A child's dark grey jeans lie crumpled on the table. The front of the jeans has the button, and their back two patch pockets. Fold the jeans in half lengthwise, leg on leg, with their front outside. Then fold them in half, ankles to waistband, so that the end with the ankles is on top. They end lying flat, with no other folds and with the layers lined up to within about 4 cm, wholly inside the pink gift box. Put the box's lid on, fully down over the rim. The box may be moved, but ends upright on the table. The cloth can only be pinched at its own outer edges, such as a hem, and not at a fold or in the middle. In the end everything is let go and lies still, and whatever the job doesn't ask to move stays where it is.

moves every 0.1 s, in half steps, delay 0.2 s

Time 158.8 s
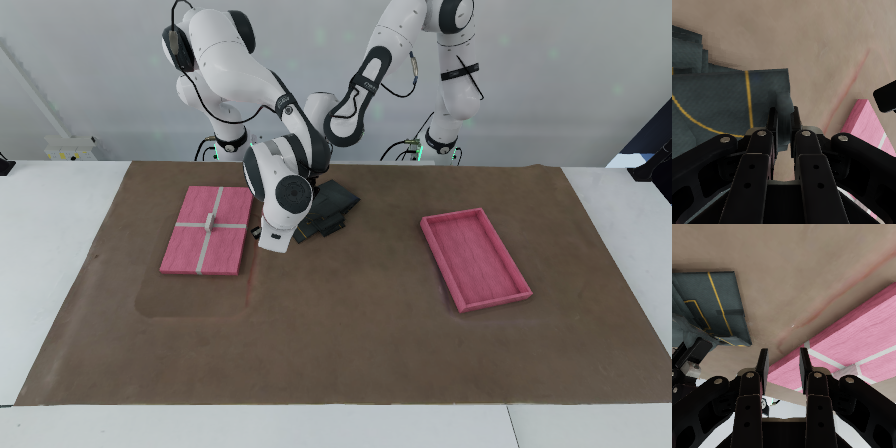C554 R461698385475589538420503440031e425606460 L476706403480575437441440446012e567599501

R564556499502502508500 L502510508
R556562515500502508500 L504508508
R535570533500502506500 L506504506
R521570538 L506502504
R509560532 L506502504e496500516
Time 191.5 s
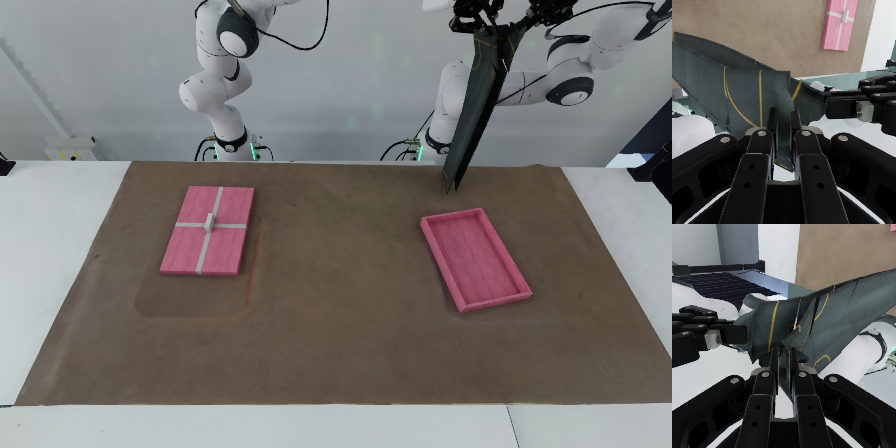C554 R593592454573566516434575492011e446603483 L607590454437577493423437491012e686639501

R510490498520480496490 L502506498
R514490500514486494490 L504506498
R516492500510492492490e554558489 L504504500
R518496498506496494490e532534495 L504504500
R510498496 L504504500
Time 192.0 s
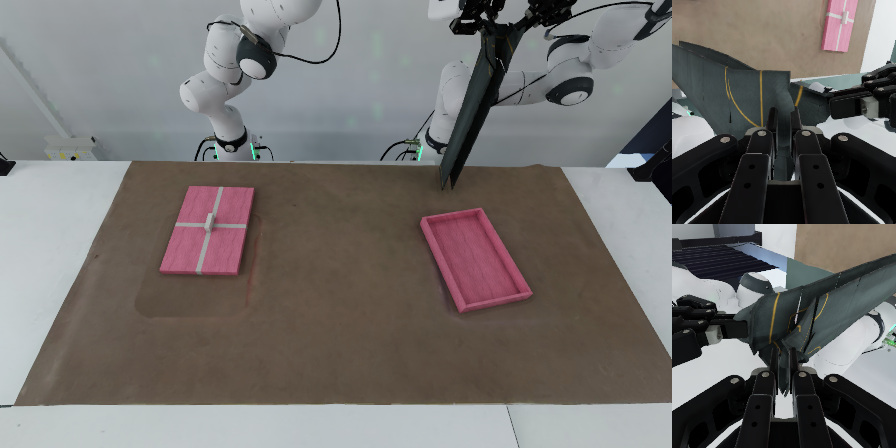C554 R593591454570565530434575492011e456613478 L606591454437577493423437491012e686639502

R502498492e504504502
R500498490e498496502
R502500494e494492504
Re494490504
R502504500e492488502
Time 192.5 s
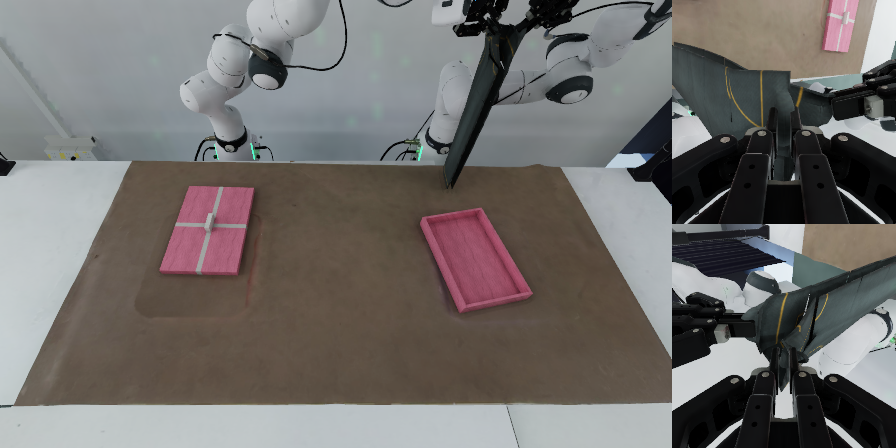C554 R594591454571562533437577492011e460618478 L607591454437577493423437491012e686639504

R502504500e492488502
Re490488502
Re490488502 L498496500
Re490488502 L498496500
R500498504e490486502
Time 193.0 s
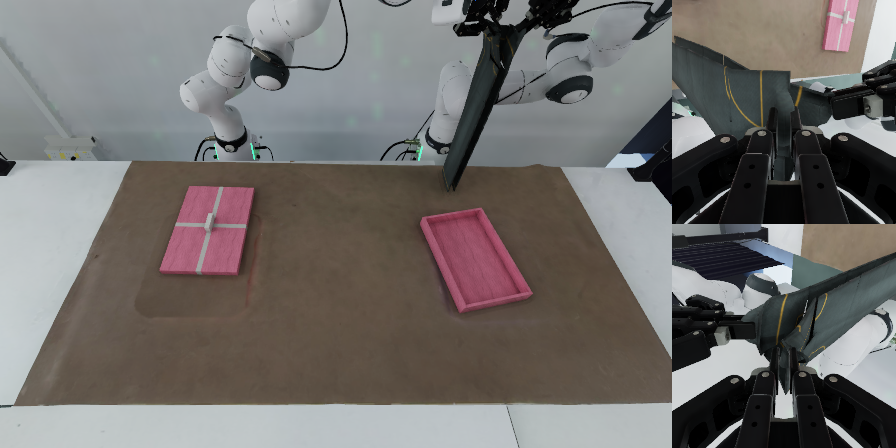C554 R595591454571562532436577493011e460618478 L607592454437577493423437491012e686639504

R500498506e490486502
R500498506e490486502
hold
Re490488500
Re490488502
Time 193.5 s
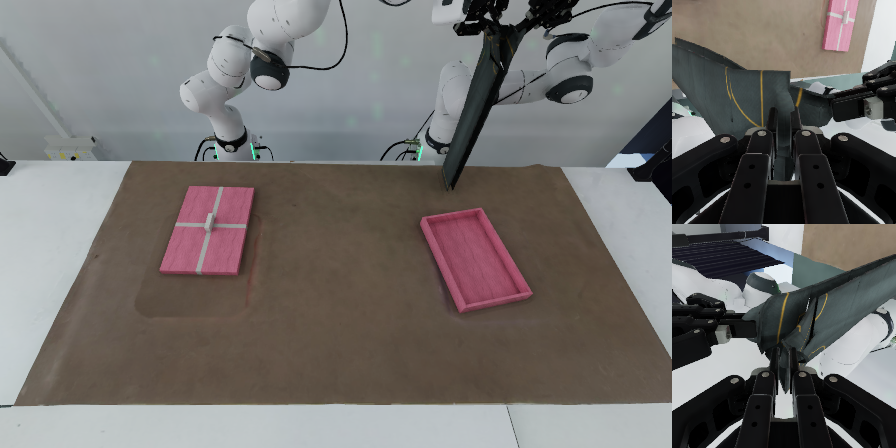C554 R595591454571562532436577493011e460618478 L607592454437577493423437491012e686639504

Re490488502
Re490488502
Re490488502
Re490488502
Re490486502
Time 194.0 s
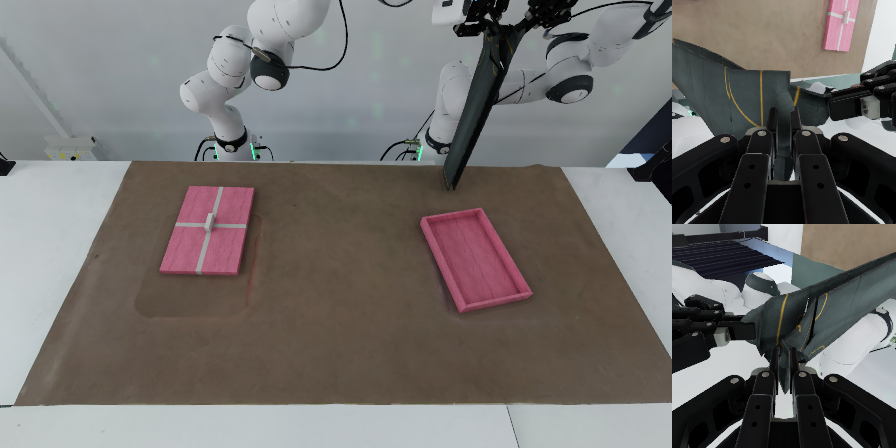C554 R595591454571562533436576493011e460618478 L607592454437578493423437491012e686639504

Re490486502
Re490486502
Re490488502
Re490488502
Re492490502
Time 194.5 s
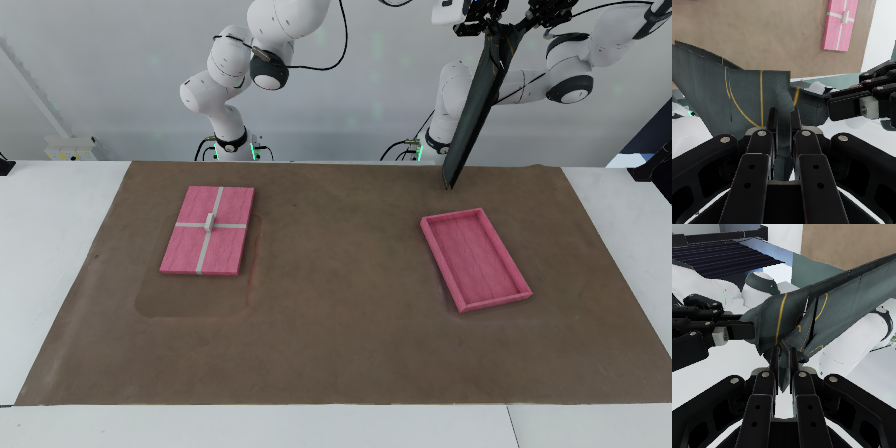C554 R595591454571562533436576493011e460618478 L607591454437577493423437492012e686639504

Re492490502
Re492490502
Re492492502
Re492492502
Re494490502
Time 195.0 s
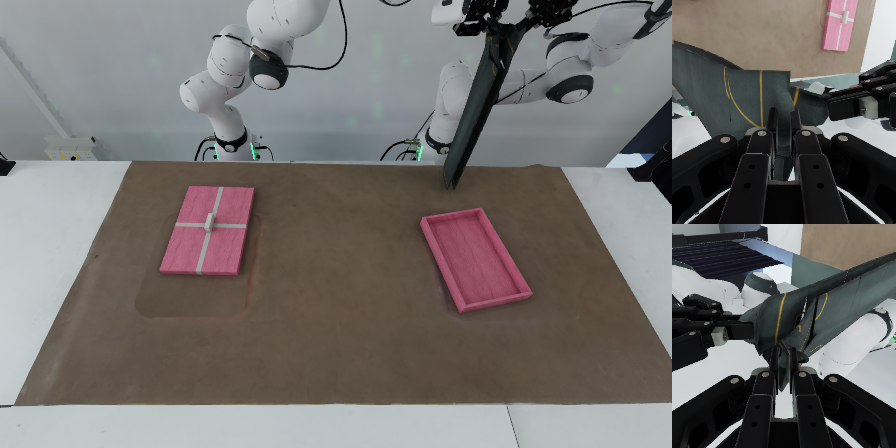C554 R594591454571563532436576493011e460618478 L607591454437577493423437492012e686638504

Re494490502
Re494490502
Re494492502
Re494490502
Re494492502
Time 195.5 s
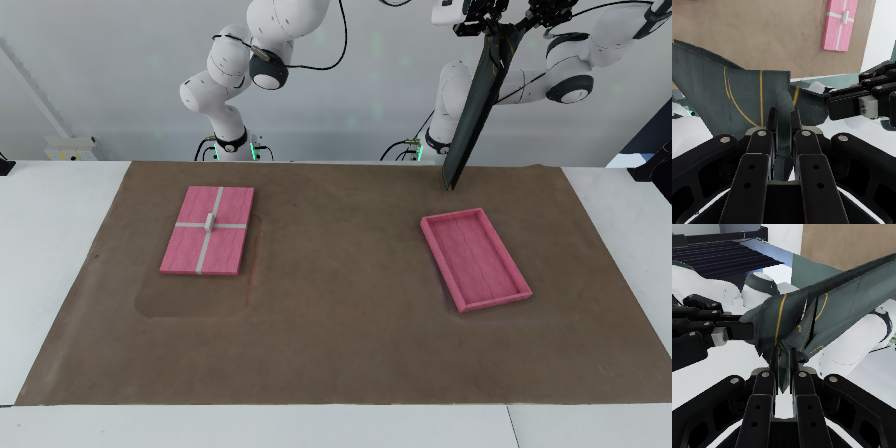C554 R594591454571563532436576493011e460617478 L607591454437577493423437492012e686638504

Re494492502
Re494492502
Re494492502
Re494492502
Re494492502
Re494492502
Re494492502
Re494492502
Re494492502
Re494492502
Re494492502
Re494492502
Re494492502
Re494492502
Re494492502
Re494492502
Re494492502
Re494492502
R488500492 L476510490
R478508490 L476510490
R454518479e376404482 L454520479
R431534471e346384489 L433530469
R405550464496502506490e336378507 L413540458e500498498
R417554472492504510490 L429536465e500498506
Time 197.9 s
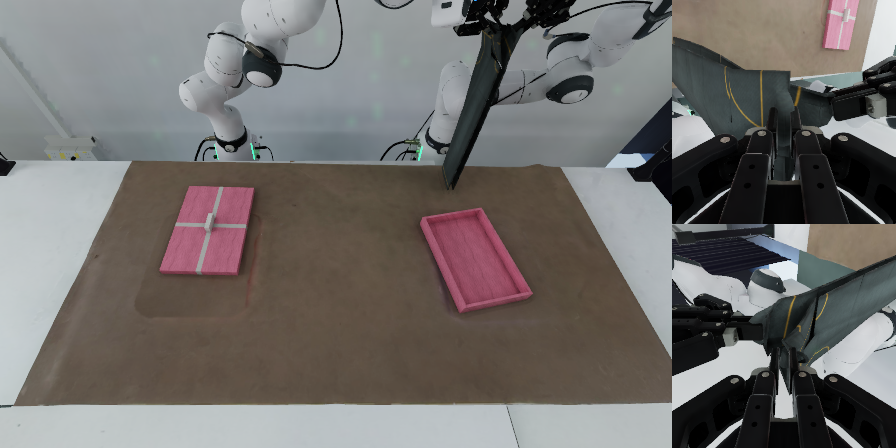C554 R594590453573560534438579494011e456615476 L606591454437578494423437492012e686638503

R414558474492506512490 L429538463
R420552478494506508490 L429538461
R432538481496504504490 L437534463
R428546475496504504490 L433548459496496500490
R426552475494504502490 L431560459494496498490e504506508
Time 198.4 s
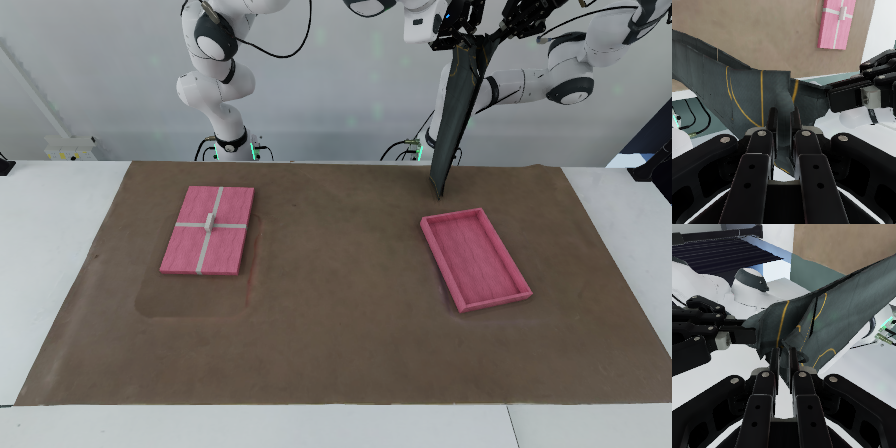C554 R579596447571561535437578493011e434599477 L591596450437577496423437491012e685637501

R438546479494504502490 L441560461494496500490e506508512
R442558481494506502490 L447574465494496500490
R448566487494506500490 L455588465492496500490
R450574489494504500490 L459598467492494500490
R460556491494504500490 L473582473492496500490e517530538
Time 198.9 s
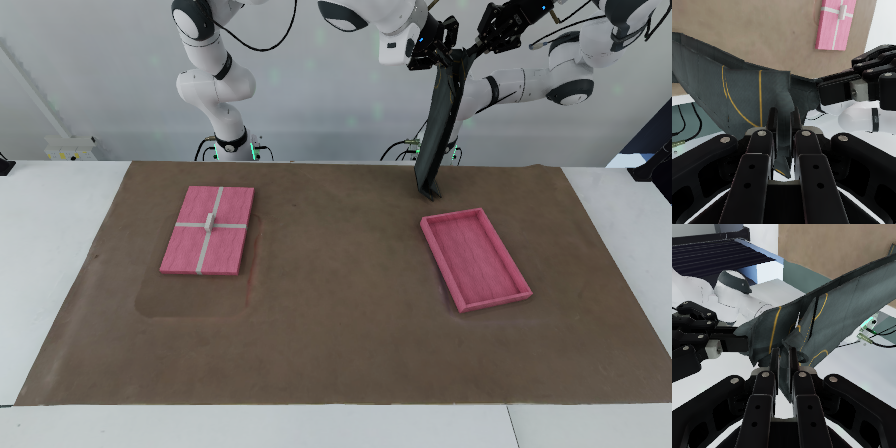C554 R568606443571562535436577494011e425593484 L580604446437578497423437491012e685637500

R446542489494504500490 L462572477492496502490e513520534
R432526487494504500490 L450562475490498504490
R430516485494502500490 L448554475490498504490
R416512486494502500490 L435554471490500502490
R408508490 L425552466490500502490e490478500
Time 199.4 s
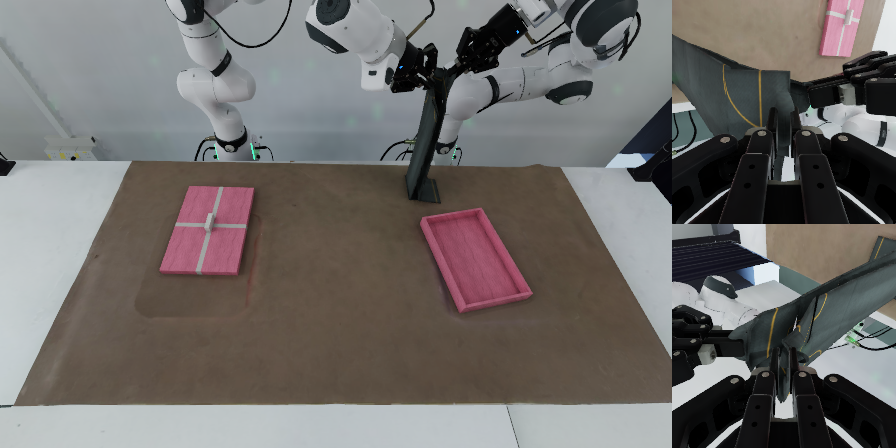C554 R560619441571561534436577494011e421589493 L571614443438578497422438489012e685637502

R412504494 L425544466492498500490e486472494
R418520498494500500490 L427558469492498498490
R426534503 L431572471492498498490
R442534507 L445570473492498498490
R446544507 L450580477494498500490
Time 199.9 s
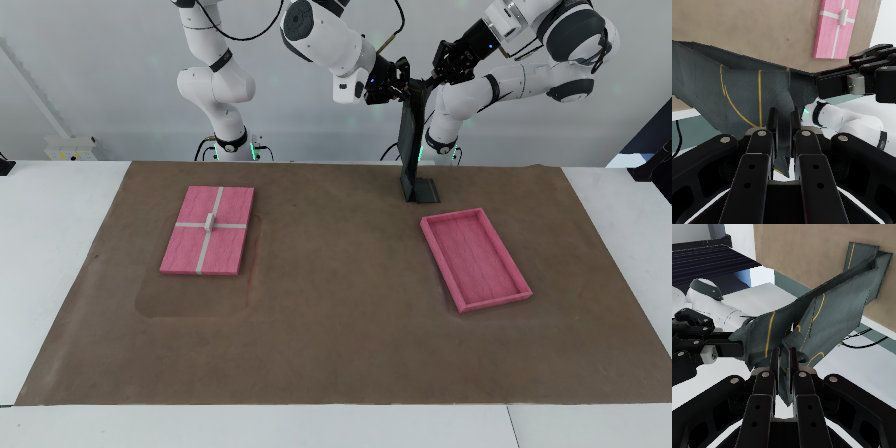C554 R546625437571562533436577495011e418587503 L558621441437578496423437490012e683634501

R450548507 L454586479494498502490
R454544509 L460584481494498502490
R440534507 L444576481494500502490
R428520505 L428564481494500502490
R430504505 L428548481494500502490
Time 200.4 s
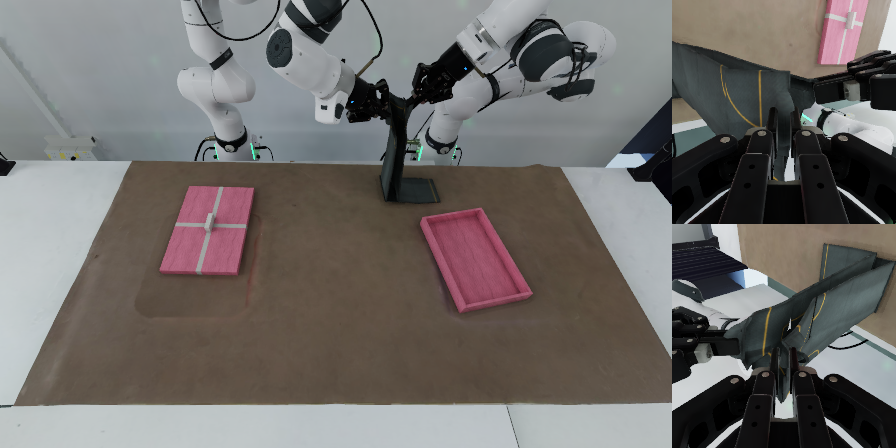C554 R536638436571563533435576495011e417587509 L549634439438578495422438490012e682632498

R422498504 L418544478494498500490
R418498504 L414544476494498500490
R424496506 L420542474492498500490
R432514507 L430558475492498500490
R442530509 L438572475494498500490
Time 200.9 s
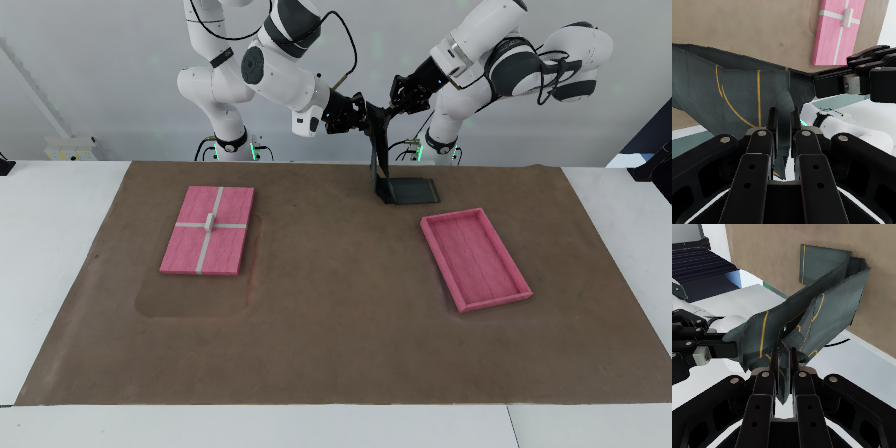C554 R522645433571563532435576495011e416587514 L535640438437578496423437490012e678628492

R456532511 L454574477494498500490
R458540511498496498490 L456582481
R458544507 L456584483494498502490
R462538503 L460580485494498502490
R448528499494498500490 L446570485
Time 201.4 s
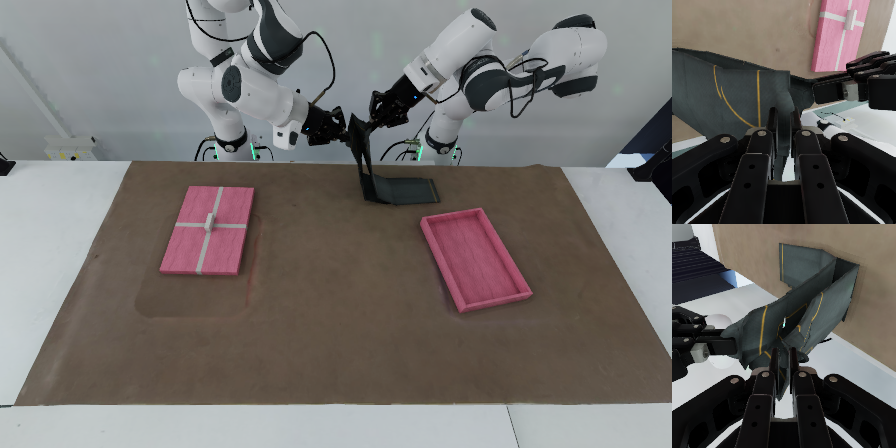C554 R511656433570563533435576495011e415587517 L523651436438578495422438490012e671621487

R436518495494498500490 L430558485
R436506495494498500490 L430544483494500500490
R426506497494496502490 L422542478494500500490
R418506500494494504490 L419540470492500498490
R422506502494492504490 L427536467492498498490e419452468
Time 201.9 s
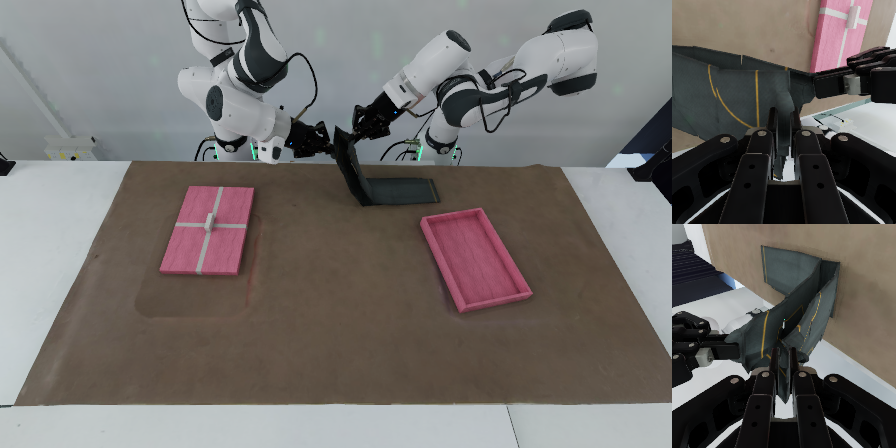C554 R500665431572562531435576496011e414587517 L512660436437577496423437490012e664616481

R428524503494492506490 L435552467492498498490
R438542503496490508490 L445566467492498498490
R448546505496490508490 L457572469492498500490
R450554501496490508490 L459578469492498500490
R450560495496492508490 L457580471492498500490
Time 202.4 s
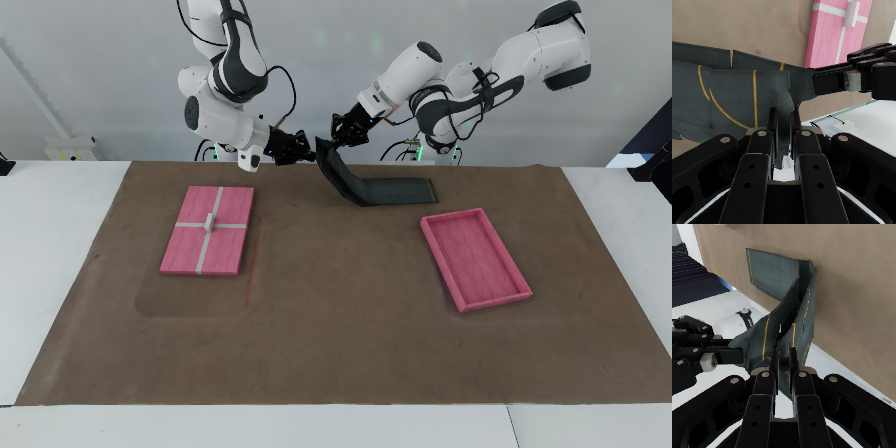C554 R487672430571563531435576496011e414586517 L499668435437578496423437490012e650609475

R454558491496492508490 L461572473494498500490
R442550487496490506490 L447562471494498500490
R430540483498490506490 L435552469492498500490
R424530480498490504490 L429544467492498500490
R420532478498492504490 L425546466492498500490
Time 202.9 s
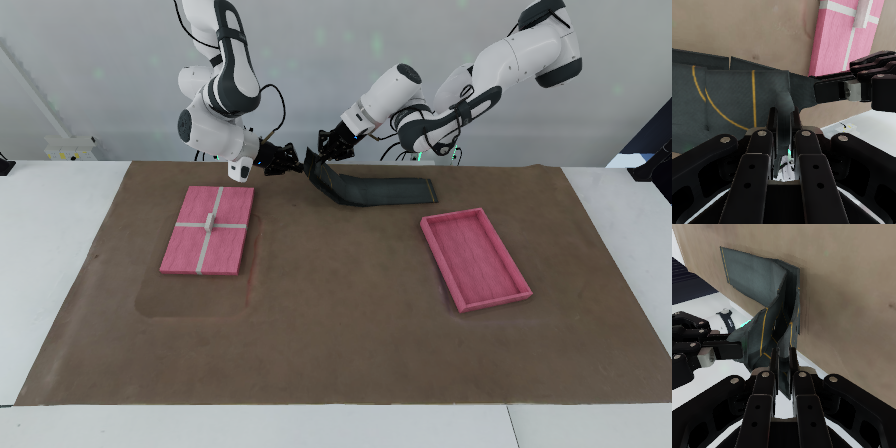C554 R478684430569566530432573495011e413586515 L489680434437578496423437489012e638605470

R420538480498490504490 L425550464492498500490
R438530487500490504490 L443542467492498500490
R448536487500490504490 L455548467492498500490
R458538487500490506490 L467548467494498500490
R462540485498490506490 L475548467
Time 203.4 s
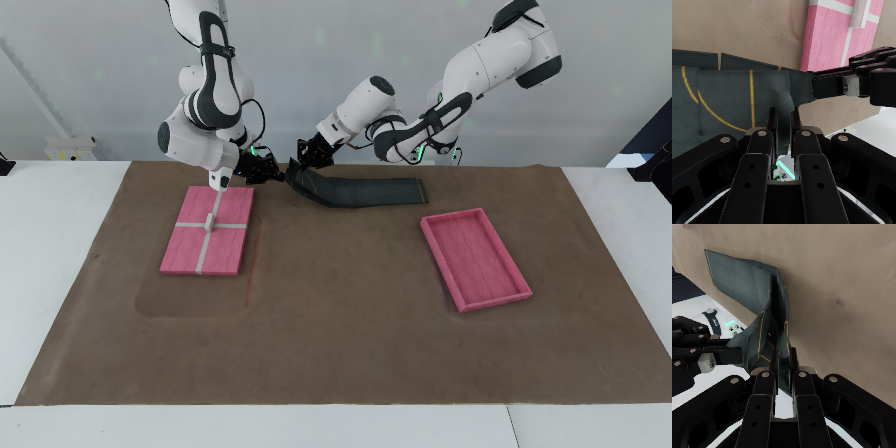C554 R465691428568567529431573494011e412586512 L476687433437578496423437490012e622603466

R472528487498490506490 L487538470
R478526488498490504490 L493534472
R482522488498490504490 L499532472494498502490
R484522488498490504490 L501534474494498502490
R484520490498490504490 L503532474494500500490e488514484
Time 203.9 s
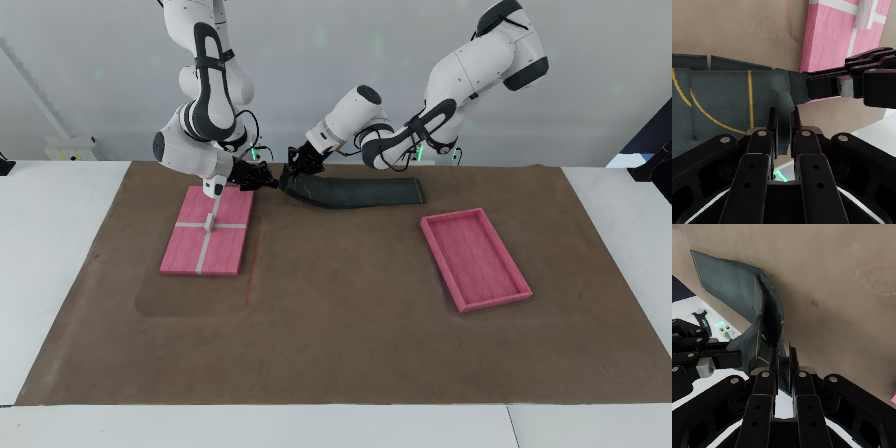C554 R459698427567568530430572494011e410586507 L469693432438578495422438490012e612604463

R484518488500490504490 L502530476494500500490e492516482
R486516488500490504490 L502526476494500500490
R486516488498490504490 L502528476
R486516488498490504490 L502530478
R488510488498490504490 L500526484
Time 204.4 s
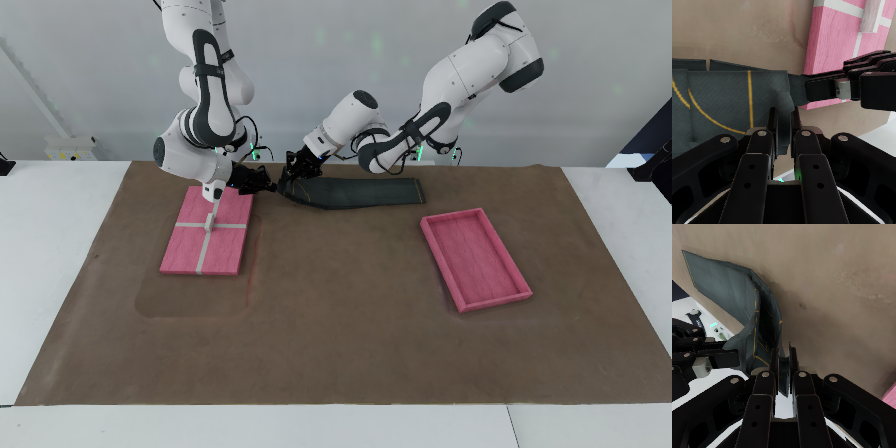C554 R457702427567568530430571494011e409586504 L467697431438579494422438490012e609605462

R490504490498490504490 L496522494
R492500490498490504490 L494520500502506504490
R492498490498490504490 L494518502502506504490
R492498490498490504490 L496518502502506504490
R494498490498490504490 L496518502502506504490
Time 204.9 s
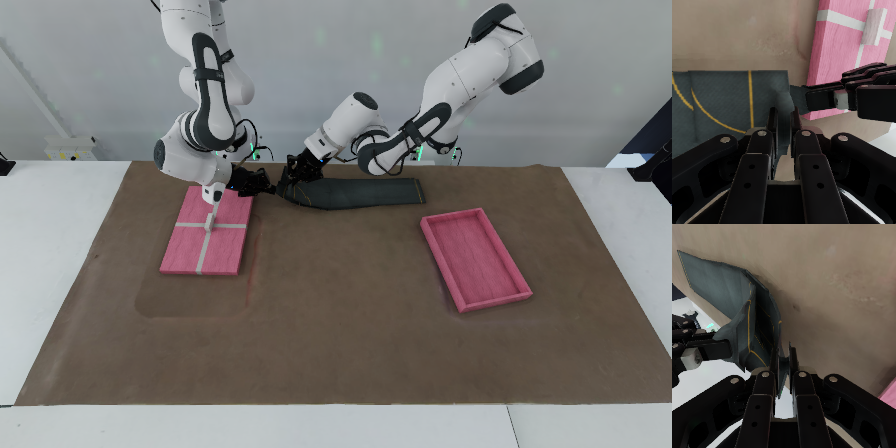C554 R456704427566569530430571494011e409586502 L468698428439579491422438489012e609606461

R496496488500492502490 L494516504502506504490
R500494486 L492512508502506504490
R504496490 L490506512502506504490
R504496496 L488500516
R504498502 L488496516
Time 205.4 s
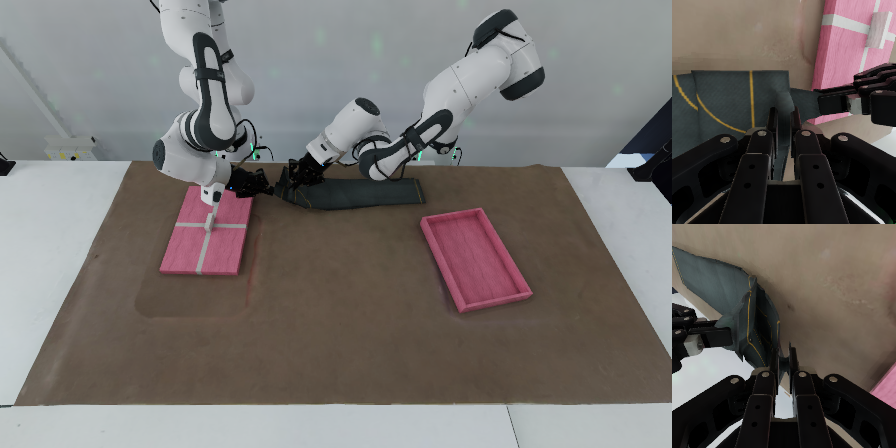C554 R455704426564570531428569490011e409586501 L469701427438578492422438490012e610608459

R504498506 L490494514
R504498506 L492494512
R502496504 L494496512
R502496504 L496496512
R500496502 L498498510
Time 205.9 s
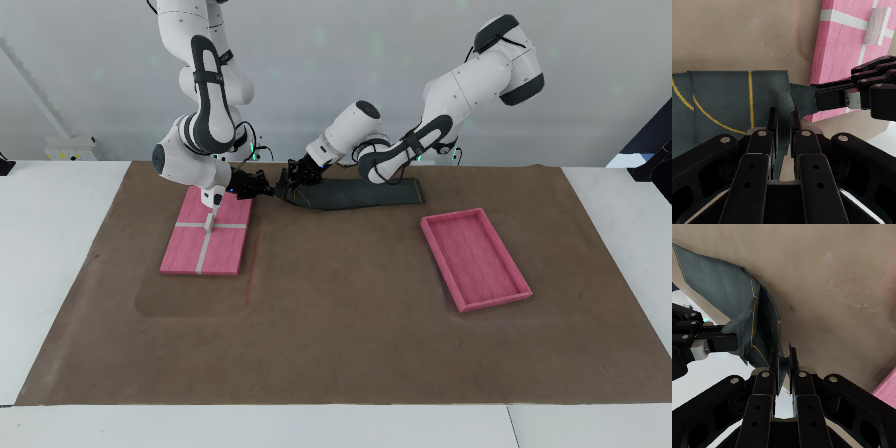C554 R455704425564569533429570491011e408586499 L468701427437577493423437489012e611610457

L498498510
L500498508
L500498506
L502498506
L502500504
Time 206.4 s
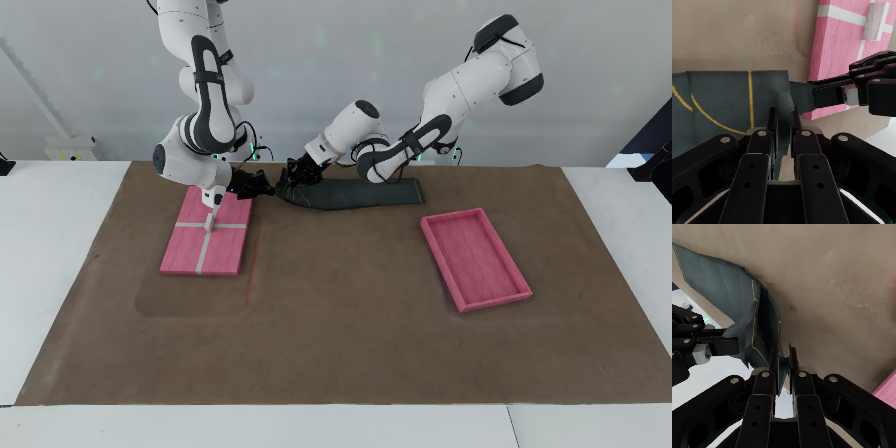C554 R456704425564569533429570490011e408586499 L468701428437577494423436491012e610610457

L502500504
L504500502
L504502504
L504504504
L504504502
